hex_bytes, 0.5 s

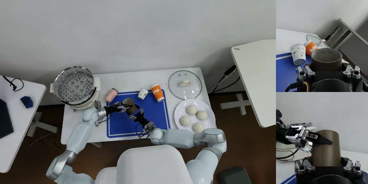R -76 1179 425, -64 14 75, 77 10 63, 76. L -74 1156 442, 89 26 38, 45 -64 -62, 75. Camera 1313, -1 91 42, 100 1 0

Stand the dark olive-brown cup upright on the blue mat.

8107F86A78007EC80F0007FE7F07F18057F98024CA
